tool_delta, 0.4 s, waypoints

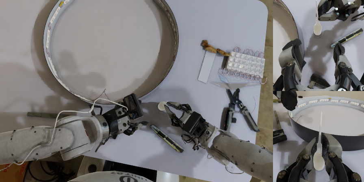R 108 785 95, -80 -2 60, 60 -3 80, 9. L 13 741 61, 75 58 31, 39 -1 -92, 59. Camera 897, 0 98 18, 100 0 0

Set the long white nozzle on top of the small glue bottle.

R494501501500500500491 L500500500500500500501
